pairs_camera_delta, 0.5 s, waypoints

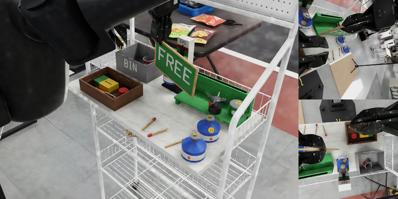R 35 -179 993, -1 65 76, 78 -47 42, 5. L -85 -183 1024, 54 81 -22, -83 48 -29, 13. Camera 720, 0 -82 -57

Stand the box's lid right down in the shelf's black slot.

R: position x=+132 y=-19 z=+51 rotation rx=-12.5 ry=-5.9 rz=-5.8 grip=-5 | L: position x=+0 y=+0 z=+0 rotation rx=+0.1 ry=+0.1 rz=+0.0 grip=+1
